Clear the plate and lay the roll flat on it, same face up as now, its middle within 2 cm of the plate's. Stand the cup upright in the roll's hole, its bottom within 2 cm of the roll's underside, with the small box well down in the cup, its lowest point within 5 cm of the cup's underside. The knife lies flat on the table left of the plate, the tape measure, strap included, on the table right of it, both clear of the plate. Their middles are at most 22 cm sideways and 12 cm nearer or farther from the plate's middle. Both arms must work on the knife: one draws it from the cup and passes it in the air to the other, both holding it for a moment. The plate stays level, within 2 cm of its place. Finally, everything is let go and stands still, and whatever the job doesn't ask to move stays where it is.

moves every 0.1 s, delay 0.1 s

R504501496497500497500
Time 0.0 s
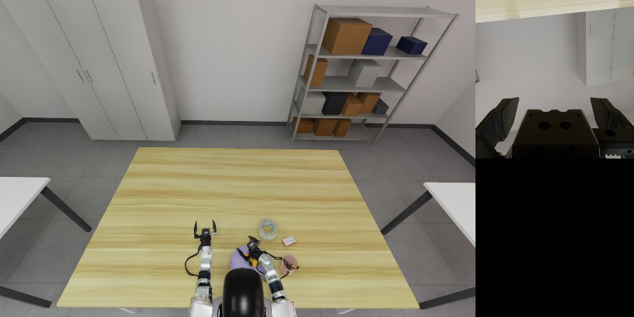C546 R514777356437535570428507431084e555755280 L462761380485491598402489484085e471753291

R508501492493499494500
R513501486488499490500
R516502481485498487500
R518503479483498486500
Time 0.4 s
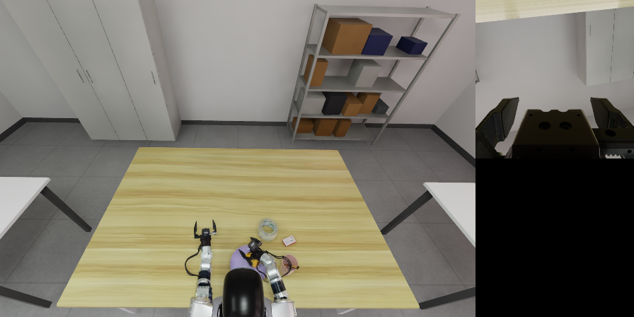C546 R518777352441549564429506430084e558754280 L462761380485491598402489484085e471753291

R519503478482499485500
R519502478482499485500
R519503479483499486500
R514503485488500491500
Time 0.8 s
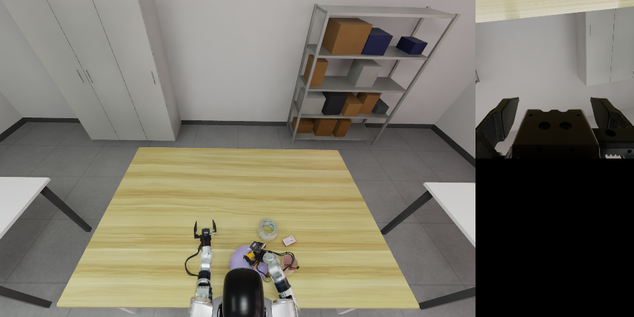C546 R524777346448568552432504427084e563751283 L462761380485491598402489484085e471753291

R512503487490501492500
R511502489491500493500
R512501491492500493500
R510502492493500494500
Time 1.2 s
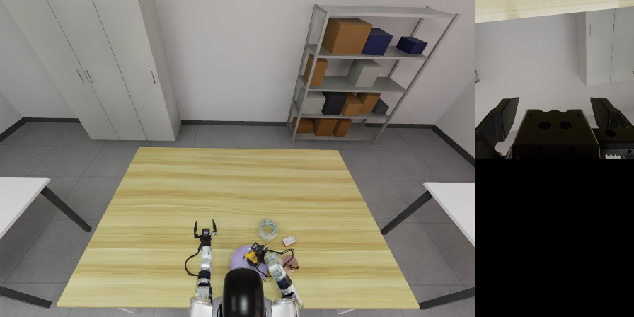C546 R527778341455578543433502426084e565749287 L462761380485491598402489484085e471753291

R508501493494501495500
R508501494494501495500
R508501494494501496500
R509501494494500495500
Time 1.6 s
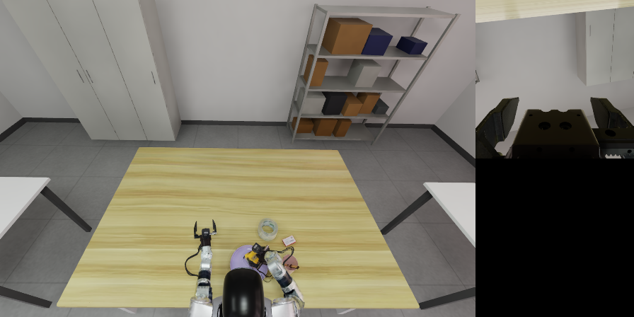C546 R530778339461584536433501425084e567747289 L462761380485491598402489484085e471753291

R507500495496500497500
R504500497
R502500499
R503500500
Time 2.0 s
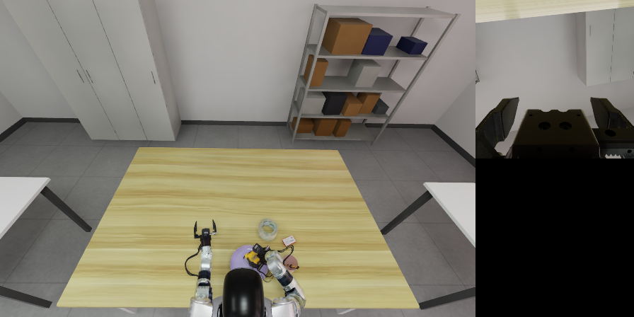C546 R531778337463586533434500425084e568746291 L462761380485491598402489484085e471753291

R503500500
R503500500
R502500501
R502499501
hold
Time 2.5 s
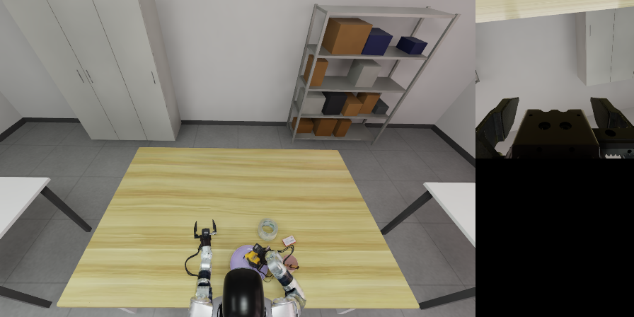C546 R532779337463587533434500425084e568746291 L462761380485491598402489484085e471753291

hold
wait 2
R499500500498498497500
R499500500496496494500
R499502498493493490500
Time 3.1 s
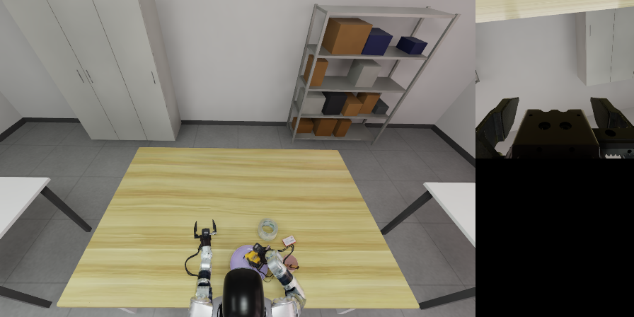C546 R532778338464587532434501425084e568744292 L462761380485491598402489484085e471753291

R499505496490492488500
R499506495489491486500
R500506494488491486500
R500505494490493488500
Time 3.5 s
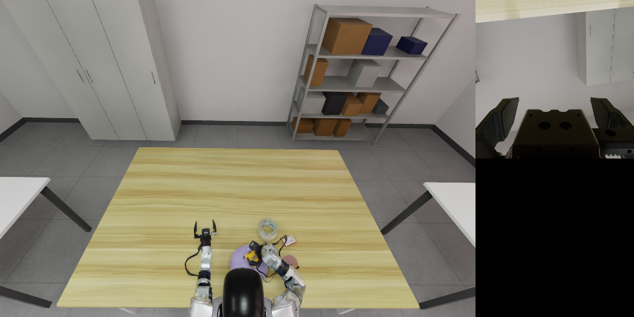C546 R531778338475595519445502416084e567737302 L462761380485491598402489484085e471753291

R500505493491496490500
R499505493494498495500
R500504494496500498500
R498510500
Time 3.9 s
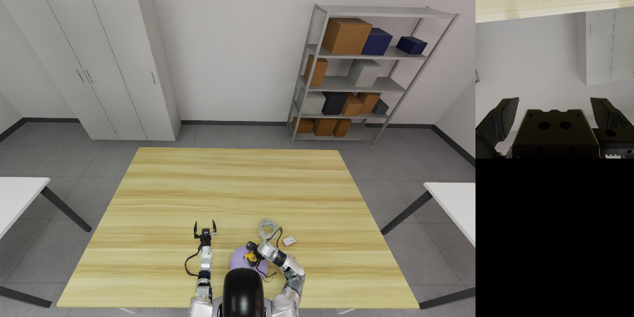C546 R531779337482598511449500414084e566731308 L462761380485491598402489484085e471753291

R496516503
R495520505
R495520507
R496517506
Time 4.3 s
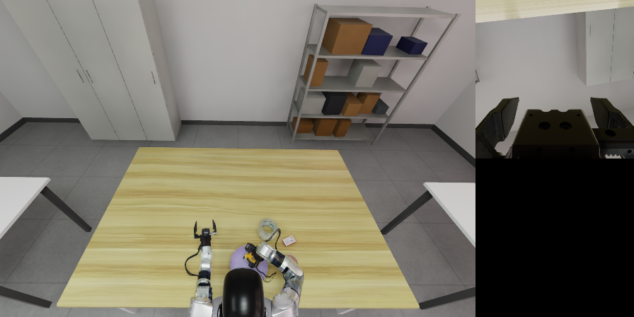C546 R529784336482598509449499414084e565732307 L462761380485491598402489484085e471753291

R498513505
R500507504501500499460
R500502504501500499460
R500501503501500500460
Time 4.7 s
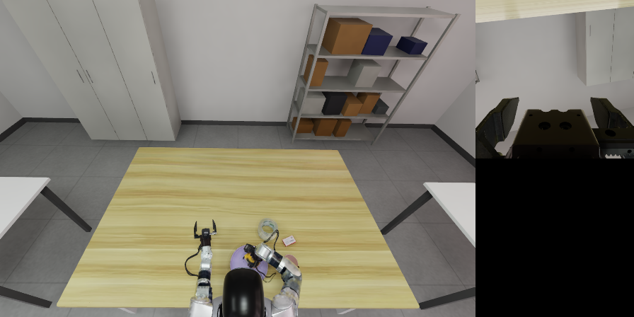C546 R528788337482598510449499414078e563734307 L462761380485491598402489484085e471753291

R500501502501500500460
R500501502501500500460
R500492502
R500483502
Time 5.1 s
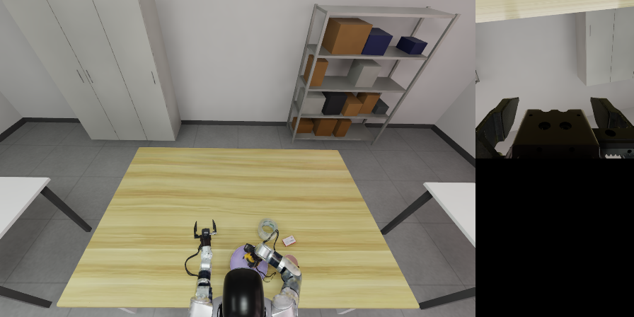C546 R528788338482598510449499414078e563733307 L462761380485491598402489484085e471753291

R499476501
R498474502
R498482500
R498490501e502491504
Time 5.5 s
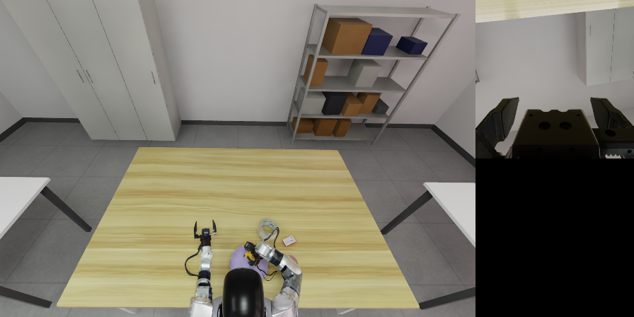C546 R529782338484598510448501414078e563732308 L462761380485491598402489484085e471753291

R498495501e502493503
R498496502
R498498501
R499497503
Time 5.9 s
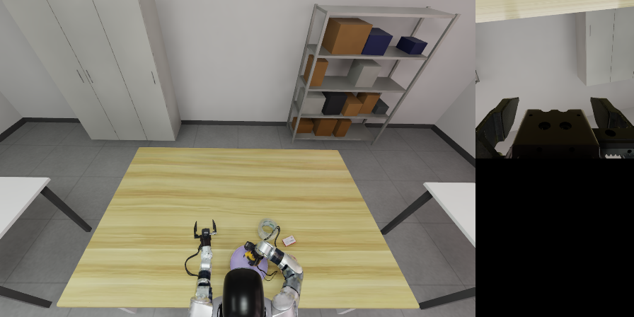C546 R529781337483598510449499414078e564730309 L462761380485491598402489484085e471753291

R499497503
R499498502
hold
hold
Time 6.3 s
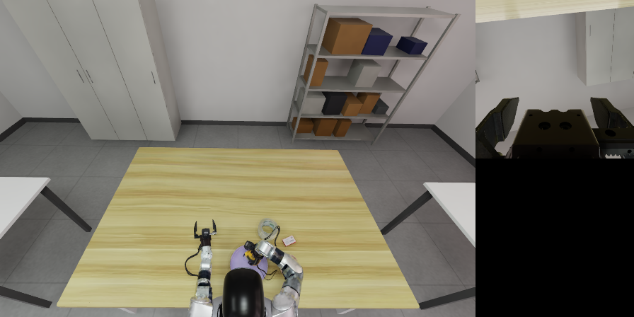C546 R528780338483598511449500414078e564730309 L462761380485491598402489484085e471753291

hold
hold
R505499502500505500490
R511499504500509500490
R518499506499516499490
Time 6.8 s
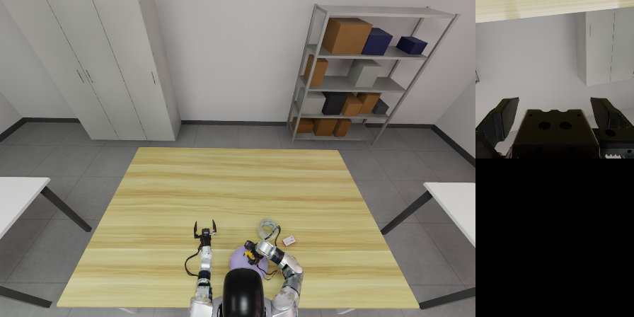C546 R530780339483598512445500417078e565730309 L462761380485491598402489484085e471753291

R522499508499520499490
R524499507498522500490
R523499507498522501490
R524500506498522501490
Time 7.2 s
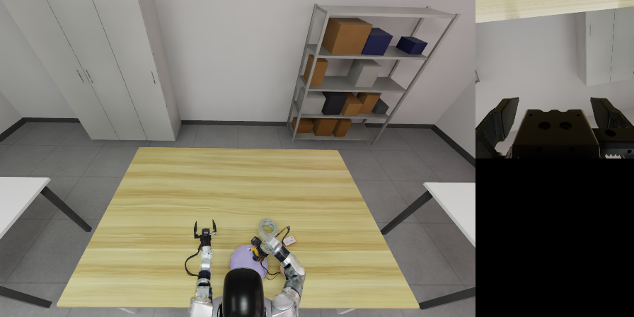C546 R538779343488598516425502433078e567729308 L462761380485491598402489484085e471753291

R524500506498522501490
R524499507498522500490
R524499507498523500490
R524499507498523501490
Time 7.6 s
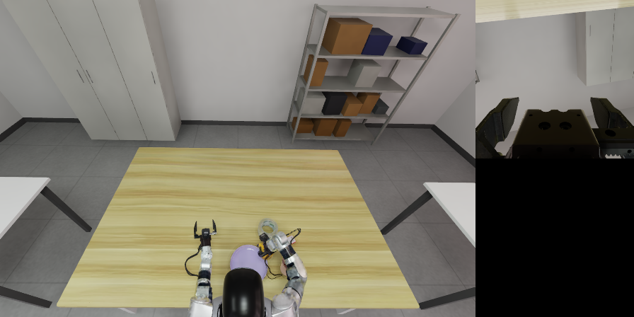C546 R547779346494598517410502457078e568729307 L462761380485491598402489484085e471753291

R524499507498523501490
R522506506498518501490e507492499
R520511504498513501490e508491499
R513511502499507500490
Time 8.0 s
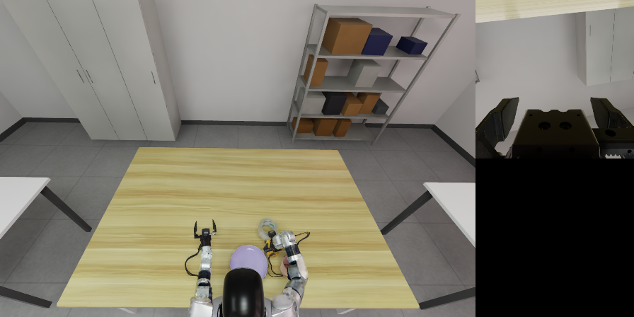C546 R556780349497599517402501479078e570728307 L462761380485491598402489484085e471753291

R507513500
R508513500
R508513499
R508512499
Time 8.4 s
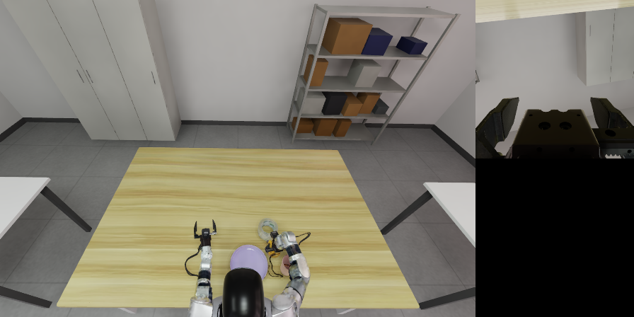C546 R557784349496599516402499482078e570727307 L462761380485491598402489484085e471753291

R507509498
R505509498e503496499
R504510498e502496500
R502510498
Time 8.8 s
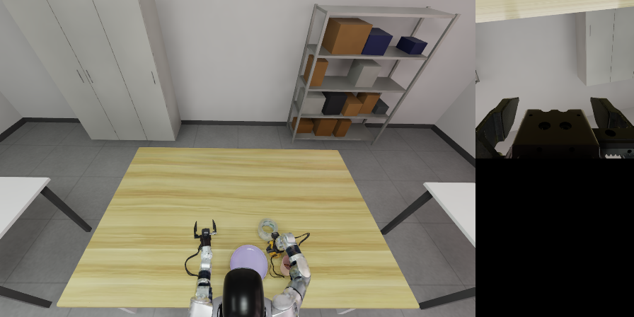C546 R559786349498599517402501482078e571727307 L462761380485491598402489484085e471753291

R499509498
R500505499
R500503499
R501501498
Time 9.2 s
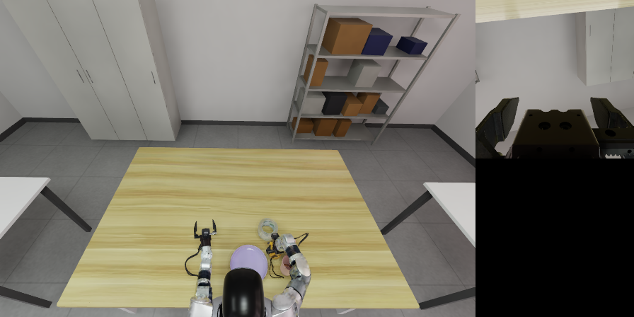C546 R559788349497599516402500482078e571726307 L462761380485491598402489484085e471753291

R501501498
R501501498
R502501498
R501501499
R501501499
R501501499
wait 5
R503500500
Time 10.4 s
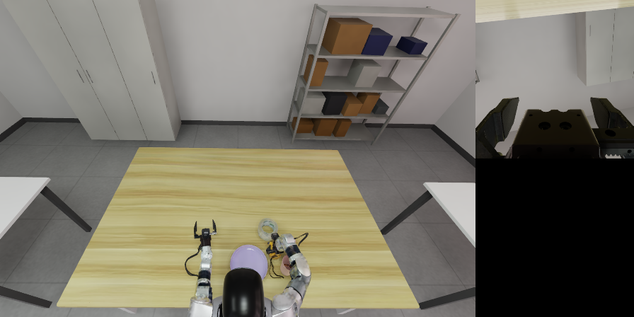C546 R559788349497599516402500482078e571726307 L462761380485491598402489484085e471753291

R505500500
R506499501
R507499501501499499490
R506499501
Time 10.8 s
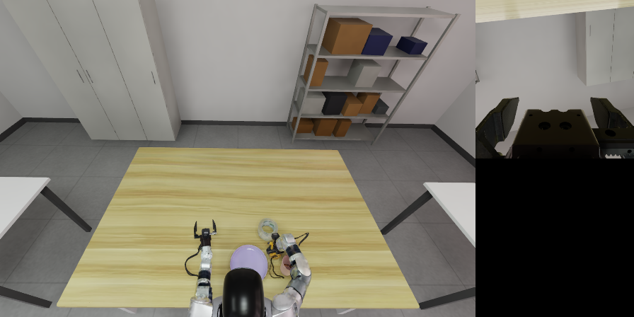C546 R559788349495599516402498481078e571726307 L462761380485491598402489484085e471753291

R504499501
R500499502501500499514
R500499502501500500508
R500499502501500500506
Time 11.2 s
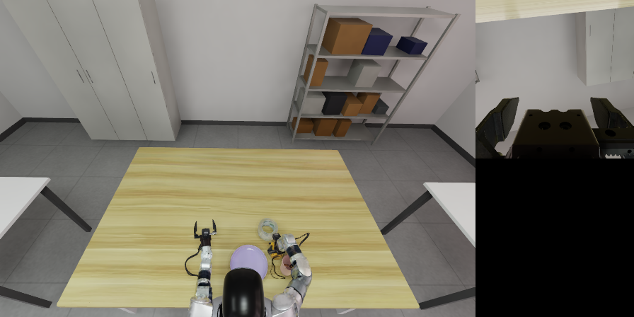C546 R561788348497599516402500481080e571726307 L462761380485491598402489484085e471753291

R499499502
R500499502
R500499501
R500485502
R499472503
R499461499505498503500
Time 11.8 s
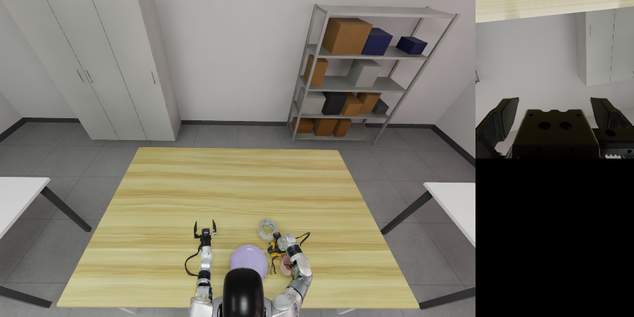C546 R562785350498598517402502481084e573725306 L462761380485491598402489484085e471753291

R498458496511495507500
R497458494516492510500
R493460496519490511500
R493461497521490512500
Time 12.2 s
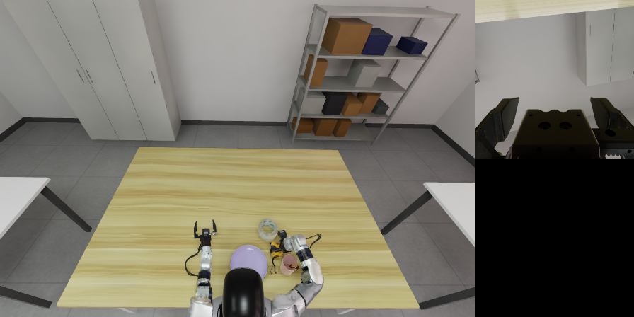C546 R565771347491594532403499476084e582720297 L462761380485491598402489484085e471753291

R492461498522490512500
R494461498522491512500
R495461499523491511500
R498465497523491511464
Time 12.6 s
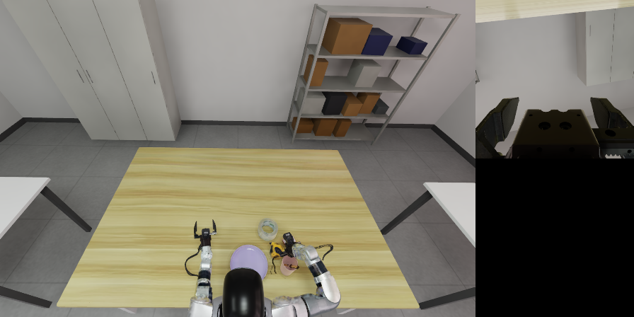C546 R565761344477584548406493468084e589714284 L462761380485491598402489484085e471753291

R499468495525491511464
R502473493526491511478e498463465
R502472495529490511495e500496462
R503470497533489511500
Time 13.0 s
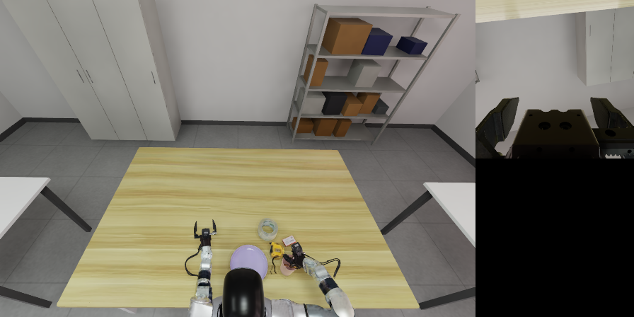C546 R568758335461568563410487459049e590706267 L462761380485491598402489484085e471753291

R511477492532491508500
R517495478524491505500
R517502475519492505500
R512505480512494503500
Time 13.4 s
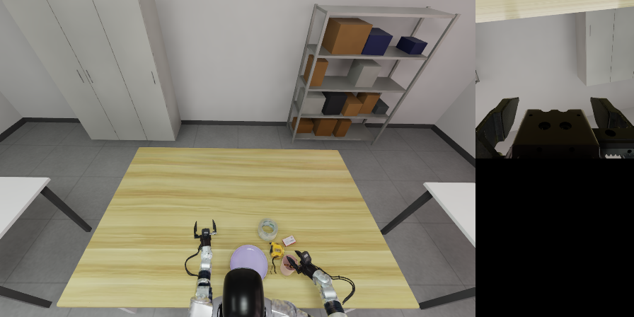C546 R572752331448536577416493447048e589716255 L462761380485491598402489484085e471753291

R510506482509496503500
R510506483508497503500
R511507483507498503500
R509506485506498502500
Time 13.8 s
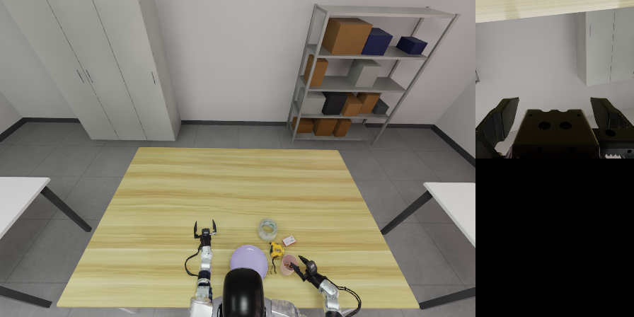C546 R575753326443524578419497442048e586723251 L462761380485491598402489484085e471753291

R507505487504498502500
R506505488503499502500
R506505489503499502500
R506505489503499503500
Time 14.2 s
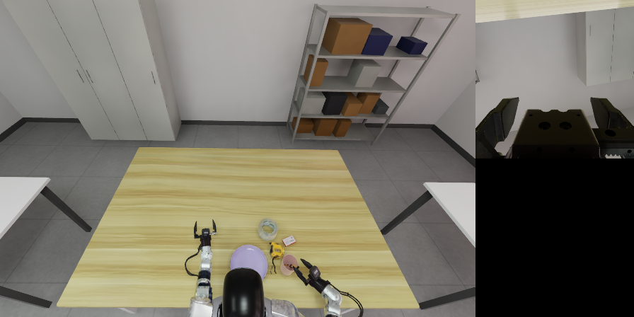C546 R576753323440518578420499439048e584727251 L462761380485491598402489484085e471753291

R507505489503499502500
R506505490
R504504493
R503503495
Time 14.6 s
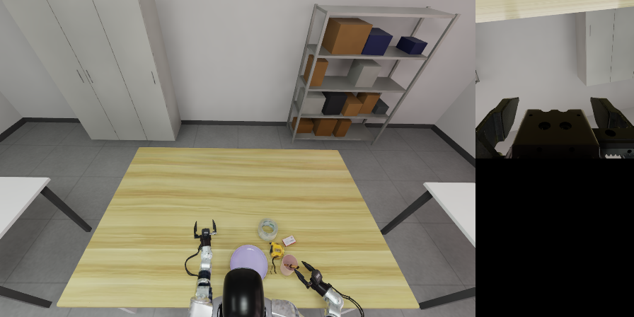C546 R577754321438514577422501437048e583730251 L462761380485491598402489484085e471753291

R502502496
R502502496
R502502497
R502500498
hold
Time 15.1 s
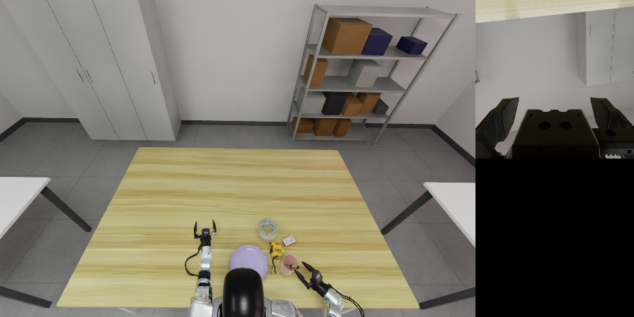C546 R577754320438514577422501438048e583730251 L462761380485491598402489484085e471753291

hold
hold
hold
R498509504500499501500
R495518508500497501500
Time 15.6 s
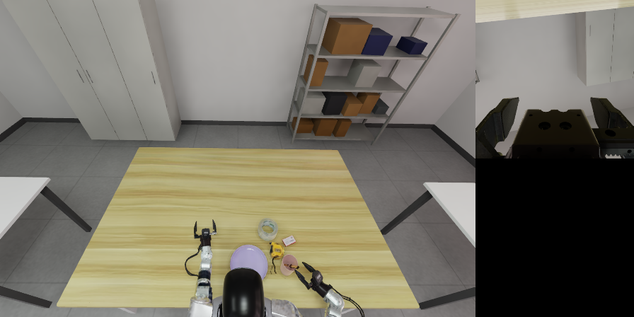C546 R578755320439513578422500438048e583730251 L462761380485491598402489484085e471753291

R493522507
R494521503497498498500
R495513500498499498460
R497507500499499499460
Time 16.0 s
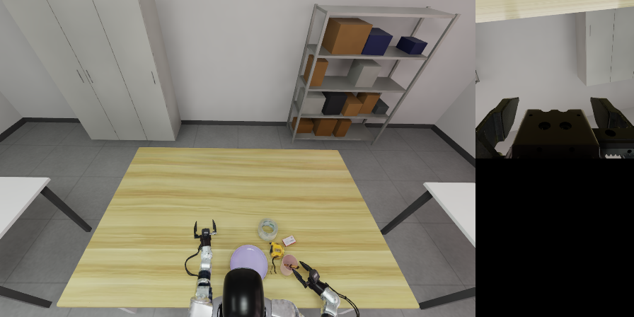C546 R576760323437513577423500437041e582734255 L462761380485491598402489484085e471753291

R498503500499499499468
R499503500499499499486
R499503500499499500487
R499503500499499500487
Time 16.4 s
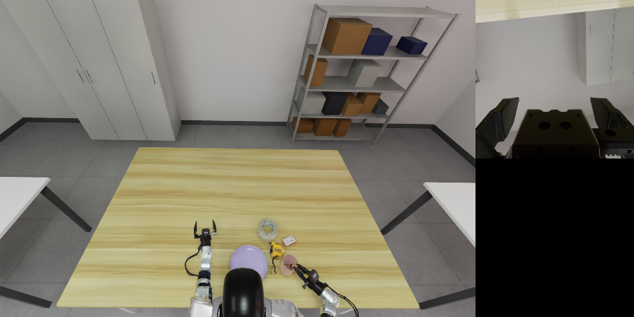C546 R576761323437513577423500436015e582734255 L462761380485491598402489484085e471753291

R499491499
R499479499
R499458501
R499443505
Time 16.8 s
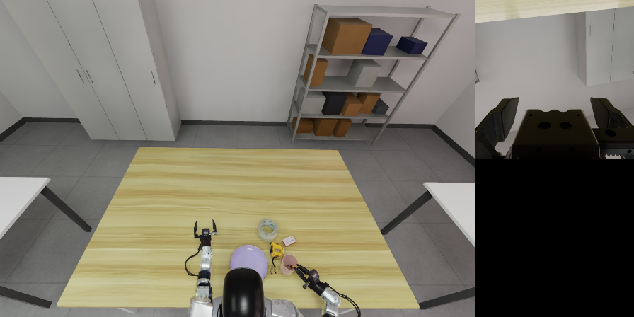C546 R576758322436516575424499435015e583730253 L462761380485491598402489484085e471753291

R498436506503500501490
R498434506504500502490
R499444506505501502490
R500454506505501501490
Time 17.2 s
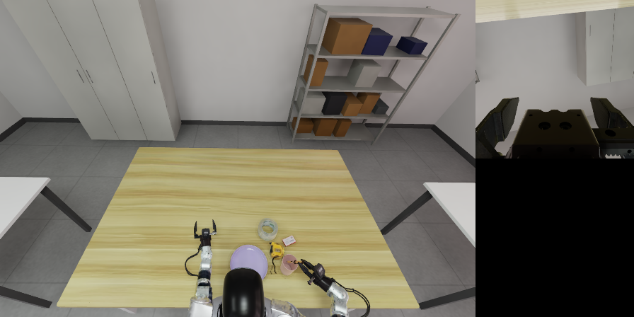C546 R576737322436517575424498436015e586716249 L462761380485491598402489484085e471753291

R500471505504500501490
R501483504503500500490
R501492502
R501495501
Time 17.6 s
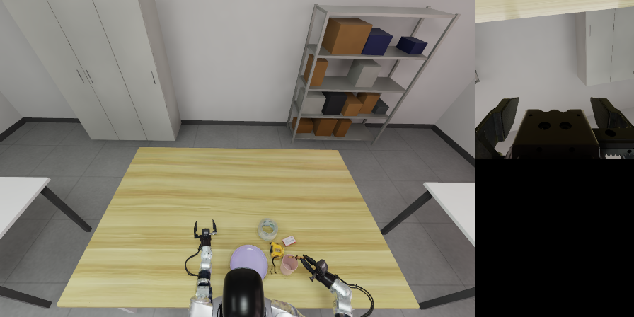C546 R576731323436515576423500436015e587712248 L462761380485491598402489484085e471753291

R501495501
R501496501
R501497501
R501498500
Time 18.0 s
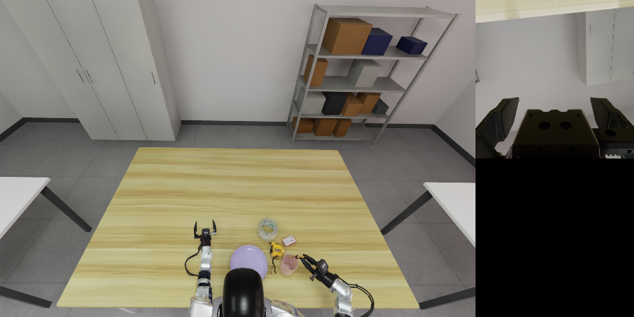C546 R576730323436514576423500436015e587712248 L462761380485491598402489484085e471753291

hold
hold
hold
hold
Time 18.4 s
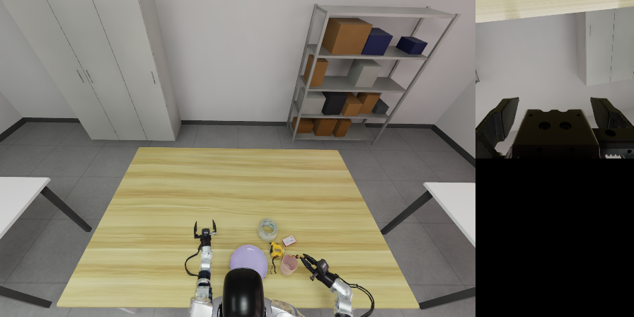C546 R576730323437514576423501436015e587712248 L462761380485491598402489484085e471753291

R491502502500496502490 L503499495499505499467
R481503504499492503490 L506498490498509499467
R469505506499486505490 L511494483498516498481
R462506506498483506490 L516491480497520498500
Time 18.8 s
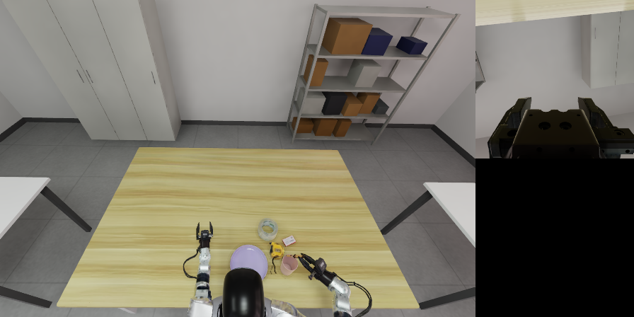C546 R571730324431512571428498430015e588713251 L463762377493494600401489493053e469754286

R460507506498481507490 L517490478497523497500
R459509504497481507490 L519489478497523496500
R459510504496481506490 L518490477497523496500
R460511504495481506490 L518491475496523496500
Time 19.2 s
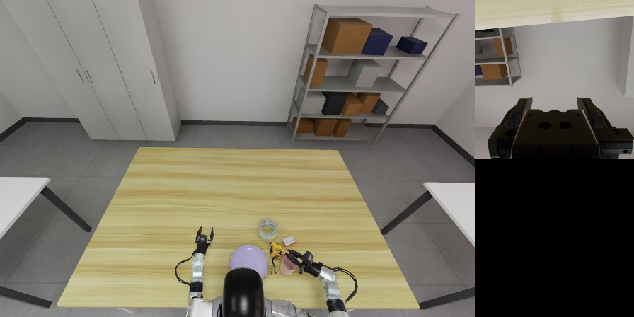C546 R558731327417506555444495417015e590716259 L468760369517498598402491517052e464755278

R460512504495481506490 L517492475496523496500
R461514503495481505490 L516492475496523496500
R461517503494481504490 L515493475496523496500
R460516503494481503490 L513493474496522496500
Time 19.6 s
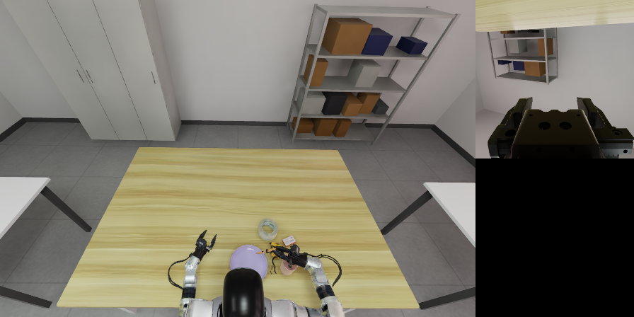C546 R544731330406498535466490407015e589723270 L475757361545502589411496545052e457754273

R461515504495481503490 L512493474496521496500
R461514503496480503490 L512493473495521496500
R462514504496480503490 L511493474495521496500
R462513504497481502490 L511492473495522496500
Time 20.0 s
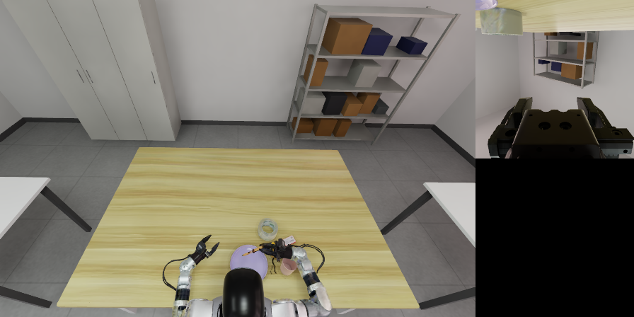C546 R529734333401491512489485402015e584732283 L481755351568504573427502568052e452751271

R462512505497481502490 L510493474496521496500
R462511505498481502490 L511493473496521496500
R468510504498484501490 L511493473495521496500
R475509503499487500490 L511493474495522496500
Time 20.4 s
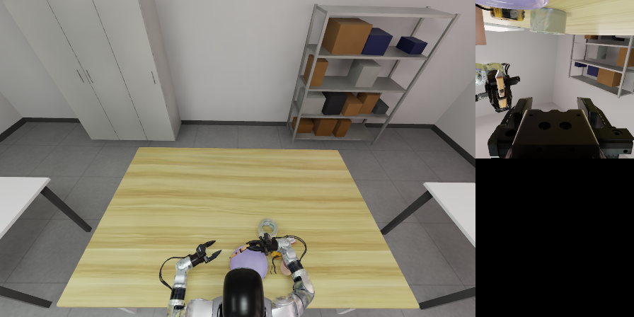C546 R515736335402484490513482402015e574737296 L486753342586505551449508585052e448748271

R486506501500492499490 L511493475495521496500
R494503500501495499490 L511495476495520497500
R498501499502497498490 L513497485496513498500
R497499498503497498490 L514498495497506498500
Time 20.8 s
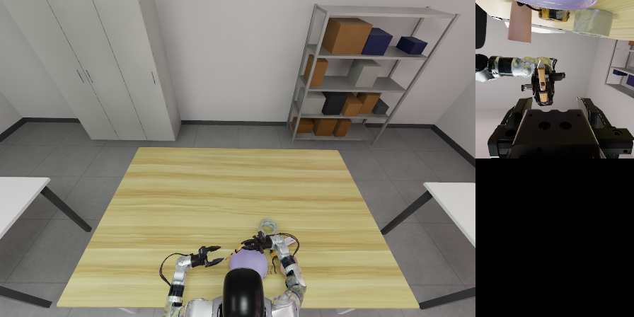C546 R511739336403482483520480404015e568738300 L492751332597504525475514596052e446747274

R496498498503498498490 L514498500498503499500
R496498498503498499490 L510499501
R497498498 L508500502
Re503493504 L506500503
